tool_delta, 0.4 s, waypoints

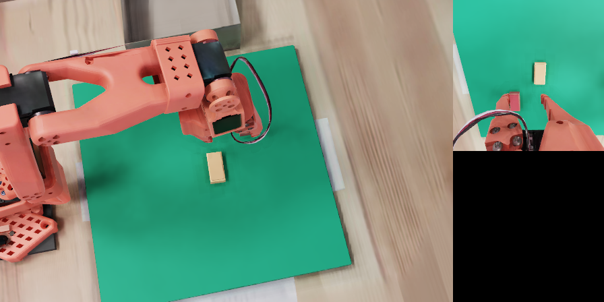R 1 614 230, 2 100 0, -99 2 -15, 37. Camera 664, 0 95 33, 100 0 0

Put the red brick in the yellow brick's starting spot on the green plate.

R475481504502500500502
